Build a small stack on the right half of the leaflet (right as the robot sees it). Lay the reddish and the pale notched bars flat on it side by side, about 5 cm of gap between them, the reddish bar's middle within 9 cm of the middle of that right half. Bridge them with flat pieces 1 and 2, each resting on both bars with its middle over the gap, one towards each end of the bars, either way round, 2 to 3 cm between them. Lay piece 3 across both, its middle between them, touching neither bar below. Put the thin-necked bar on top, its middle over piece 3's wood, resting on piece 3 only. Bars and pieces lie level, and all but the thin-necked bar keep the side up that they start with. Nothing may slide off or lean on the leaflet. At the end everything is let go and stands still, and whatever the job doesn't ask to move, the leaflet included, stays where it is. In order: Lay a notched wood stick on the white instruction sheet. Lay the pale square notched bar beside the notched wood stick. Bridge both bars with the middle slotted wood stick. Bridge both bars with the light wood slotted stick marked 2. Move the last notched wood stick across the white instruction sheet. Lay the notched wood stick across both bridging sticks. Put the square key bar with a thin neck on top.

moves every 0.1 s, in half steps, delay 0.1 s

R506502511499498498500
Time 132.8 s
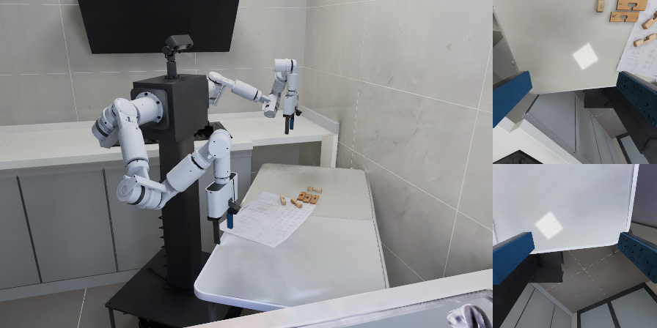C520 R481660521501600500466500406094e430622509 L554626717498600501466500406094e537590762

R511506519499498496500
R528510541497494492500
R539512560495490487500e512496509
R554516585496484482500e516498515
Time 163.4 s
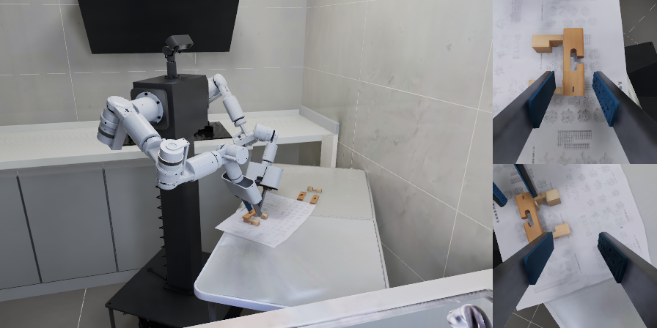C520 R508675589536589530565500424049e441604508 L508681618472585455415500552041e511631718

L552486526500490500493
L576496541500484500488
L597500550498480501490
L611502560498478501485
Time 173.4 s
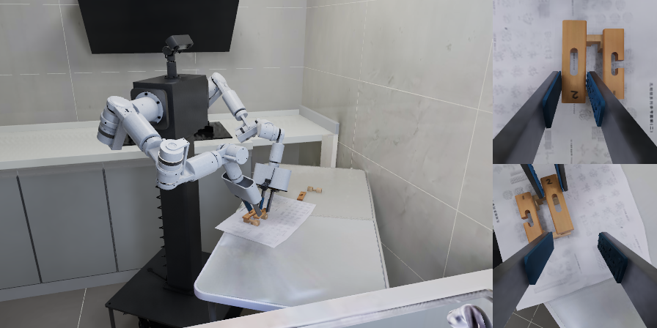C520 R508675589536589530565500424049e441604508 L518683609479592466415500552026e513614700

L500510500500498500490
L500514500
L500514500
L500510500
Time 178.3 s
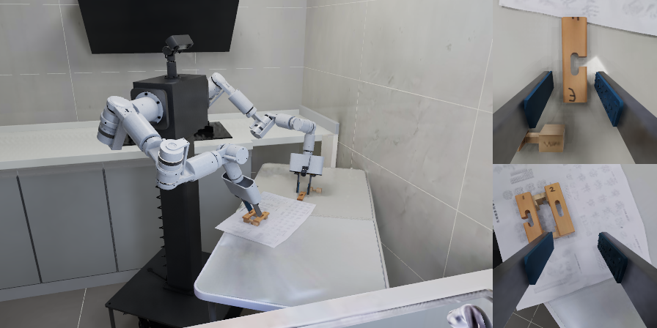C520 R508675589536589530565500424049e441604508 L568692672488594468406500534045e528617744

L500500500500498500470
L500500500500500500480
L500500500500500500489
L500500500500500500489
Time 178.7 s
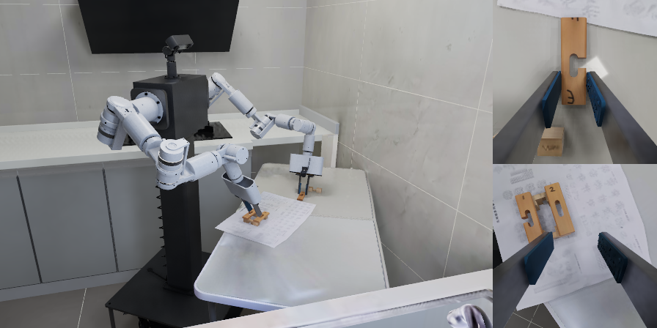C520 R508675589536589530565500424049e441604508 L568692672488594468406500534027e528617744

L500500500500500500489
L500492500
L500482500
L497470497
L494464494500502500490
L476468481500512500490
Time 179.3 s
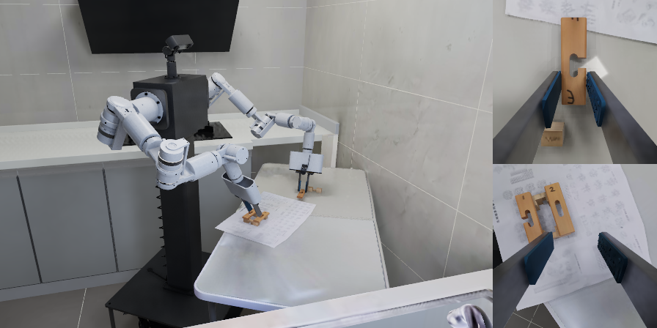C520 R508675589536589530565500424049e441604508 L567687671488594468406500535027e529616744

L461474469500518500490
L440486451500524500490
L424494438500530500490
L412498427498536501490
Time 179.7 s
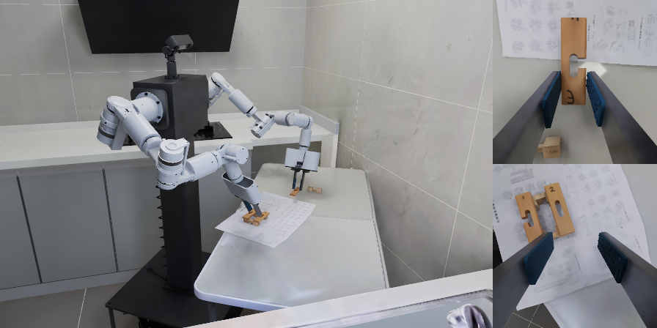C520 R508675589536589530565500424049e441604508 L556683662483594471414500551027e529615738

L404498422498540501490
L413498429500536500490
L426498442500530500490
L446502456500522500490
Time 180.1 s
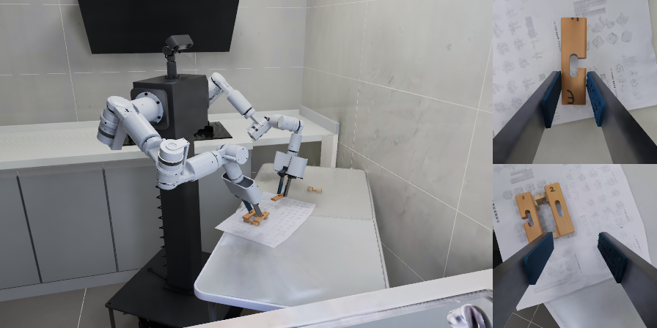C520 R508675589536589530565500424049e441604508 L536683646475594477432500573027e526616726

L463506469500514500490
L481510483500508500490
L494516494
L497514499e487514492
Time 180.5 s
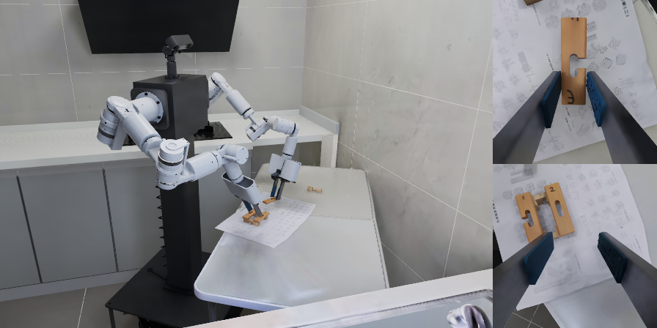C520 R508675589536589530565500424049e441604508 L532685643474594478436500577027e524616721

L498510501e487514494
L497504499
hold
hold
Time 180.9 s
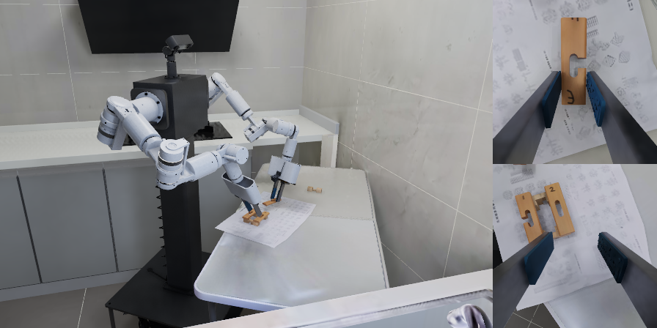C520 R508675589536589530565500424049e441604508 L532687643474594478436500577027e523618721

hold
L499506498
L497510499
L498514501
L500518500
L499516498
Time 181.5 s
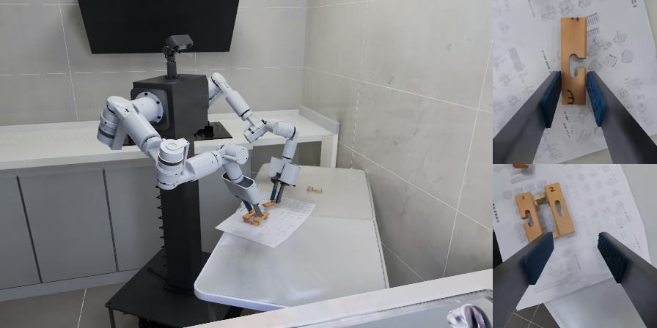C520 R508675589536589530565500424049e441604508 L532690643474594478436500577027e522619720

L497512499
L500506500
hold
hold
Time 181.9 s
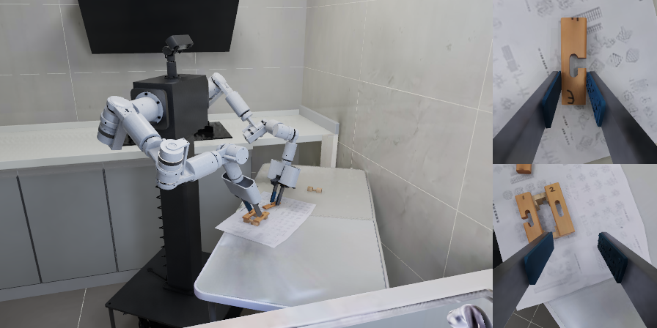C520 R508675589536589530565500424049e441604508 L532691643474594478436500577027e522619720

hold
L500498500500498500515
L500498500500498500515
L500500500500500500508
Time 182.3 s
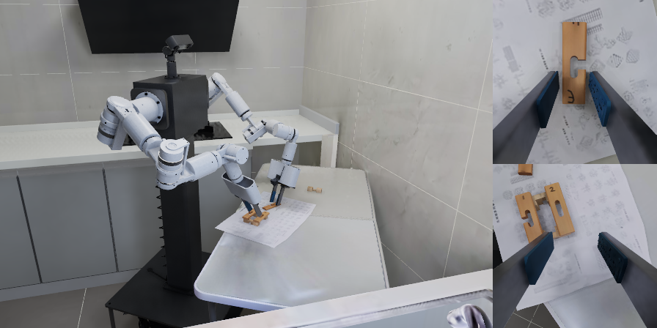C520 R508675589536589530565500424049e442604509 L532691642474594478436500576041e522619720

hold
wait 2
R504502511 L500488500
R507502521 L500478500
R514506544497500503500 L506470504
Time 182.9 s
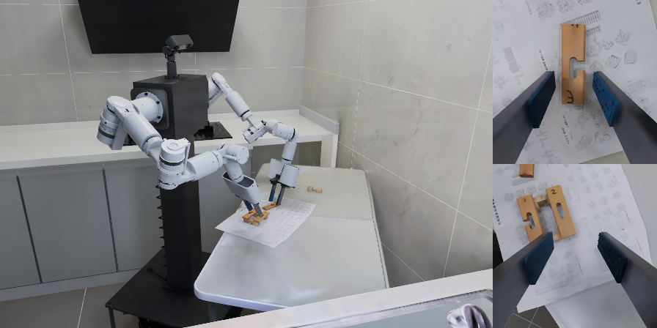C520 R509675593535589530565500424049e446604514 L532688643474594478436500577041e523618721

R521510563496500506500 L512464510500496500500
R530510589496500506500 L535470528500490500516
R536514606496500506500 L555480542500486500516
R536516619496500506500 L579482561500478500523
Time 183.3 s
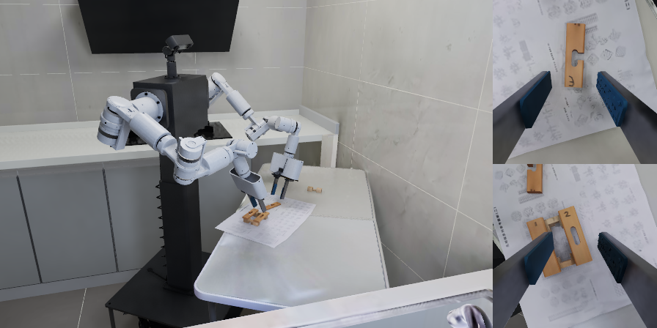C520 R517679612531591526564500423049e456606533 L541682650476594476429500571061e526615727

R538516618494500506500 L597482574500474500516
R532512606494498506500 L608482582500472500520
R526510590496500506500e518504615 L612482585500470500514
R519512563e507508585 L611482583500470500511
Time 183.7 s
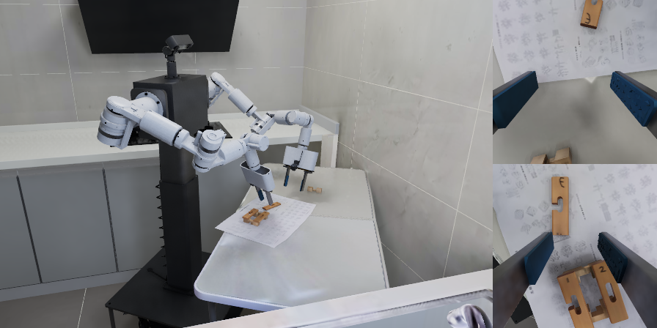C520 R524681632528593522564500423049e463606555 L564679667482594472416500554087e531610737

R511514547499500503500 L608482582500472500505
R506516523 L591484569500476500500
R501516508 L573484556500480500500
R501514502 L548488534500488500500
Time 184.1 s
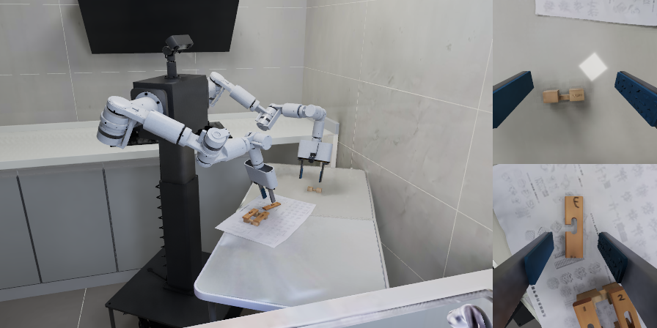C520 R525684637527594522563500423049e464607564 L582676682486594469408499539091e535602741

R500510500 L528494520500492500500
R500504500 L512498510
L503498501
hold
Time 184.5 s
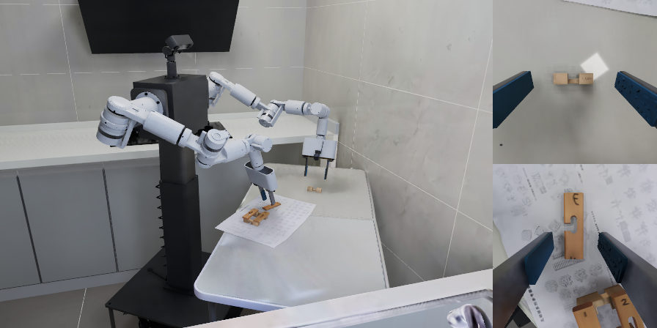C520 R525686636527594522563500423049e463608564 L585675683487594469407500537091e536599741

hold
R498506501
R498510501
R497516503
R497520503
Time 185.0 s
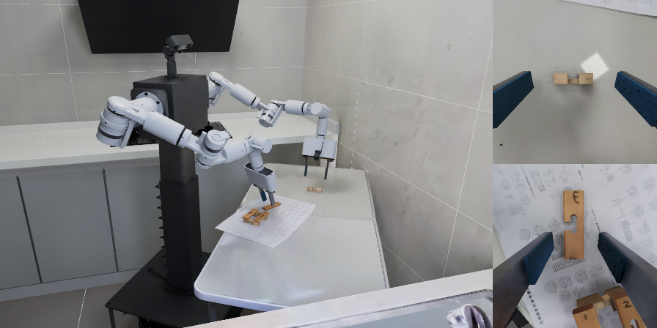C520 R524688637527594522563500423049e463609564 L585675683487594469407500537091e536599741

R498522501
R500522500
R498518501
R498512501
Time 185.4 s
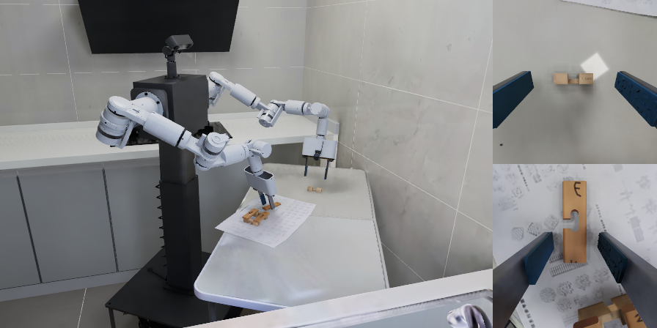C520 R524692637527594522563500423049e462611565 L585675683487594469407500537091e536599741

R500504500500500500466
R500500500500500500466
R500500500500500500477
R500500500500500500489
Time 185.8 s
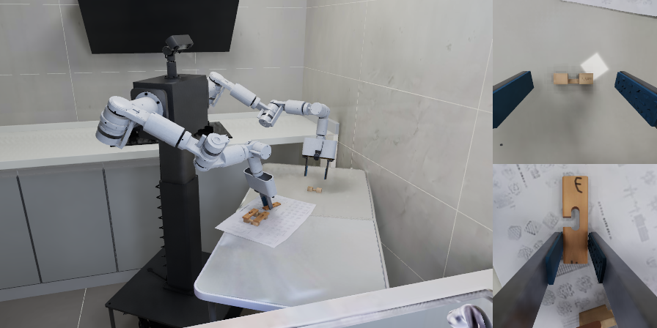C520 R524693637527594522563500423027e462611565 L585675683487594469407500537091e536599741

R500500500500500500489
R500500500500500500489
R500492500
R501482502
R499472498500502500490
R498466494500506500490
R491470486500518500490
